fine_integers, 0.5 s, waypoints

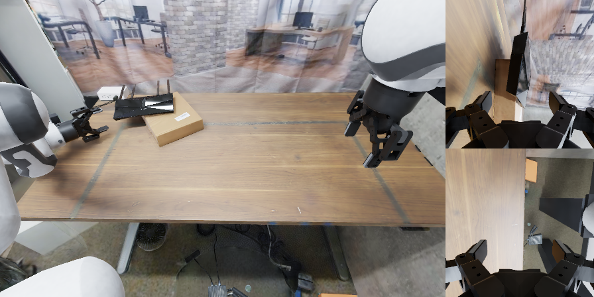R 323 -261 306, -2 -1 -100, -100 0 2, 85. L 697 531 92, 72 -68 -13, 10 -9 99, 77. Camera 16 18 628, 69 2 -72, 1 -100 -2
32254,-26096,30622,22065,-22006,-75,8497,69717,53051,9199,15962,6985,6032,7662

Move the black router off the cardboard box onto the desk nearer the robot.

32251,-26096,30620,22064,-22006,-76,8498,75477,48221,7807,15368,6385,6421,6364
